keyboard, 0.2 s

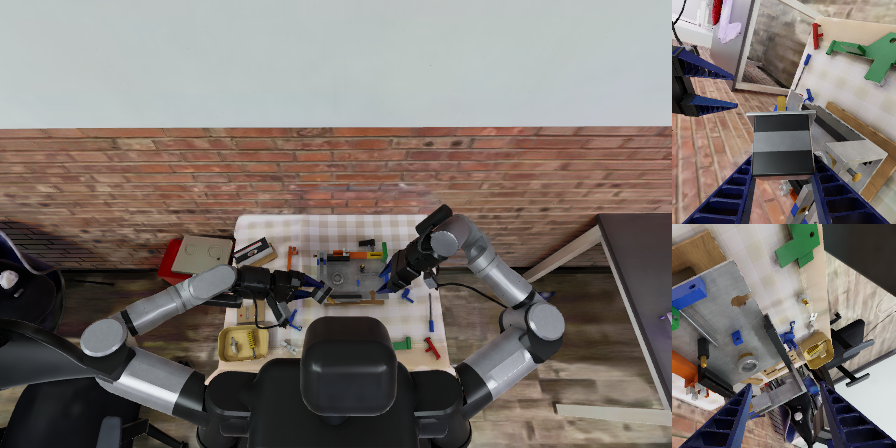R 133 980 293, -47 86 -21, -24 -34 -91, 58. L -52 972 269, 88 48 -2, -45 82 -34, 42. Camera 1296, 0 89 45, 100 0 0

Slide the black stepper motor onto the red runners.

R> a11 r4 k1 e1 L> a5 r1 w4 e1 j2 x12
